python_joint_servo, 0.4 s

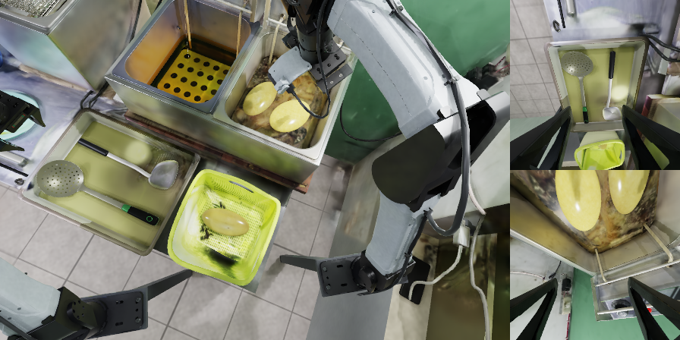R joints 18 123 124 -81 25 -100, 448 -232 367, 28 -36 -89, 89 45 10, 97. L joints 18 128 108 -69 -2 -39, 413 441 245, 0 3 -100, 84 -55 -1, 68. Camera 88 -12 801, 30 -11 -95, -14 -99 7
right.servo_j([0.313, 2.147, 2.165, -1.412, 0.440, -1.751])
right.gripper.move(0.097)
left.servo_j([0.316, 2.238, 1.891, -1.213, -0.027, -0.674])
left.gripper.move(0.068)

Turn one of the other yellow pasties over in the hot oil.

right.servo_j([0.308, 2.188, 2.172, -1.490, 0.398, -1.772])
right.gripper.move(0.098)
left.gripper.move(0.069)
